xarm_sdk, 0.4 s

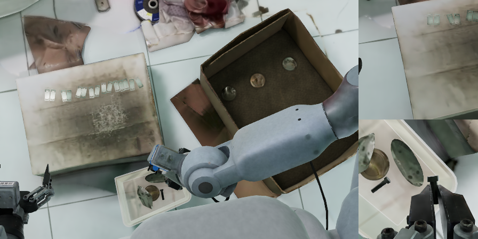R 221 21 106, 15 21 -96, 83 -56 1, 6. L 274 326 260, 81 -15 -56, -19 -98 0, 101. Camera 103 22 1440, 17 -3 -98, -19 -98 0
right.set_servo_cartesian([220.8, 21.0, 106.5, 179.6, -15.3, 55.8])
right.set_gripper_position(51)
left.set_servo_cartesian([273.6, 325.7, 260.4, -179.7, -55.8, -11.0])
left.set_gripper_position(850)

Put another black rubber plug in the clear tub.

right.set_servo_cartesian([188.0, 61.0, 37.5, 180.0, -14.6, 51.9])
right.set_gripper_position(0)
left.set_servo_cartesian([273.4, 325.7, 260.3, -179.7, -55.8, -11.0])
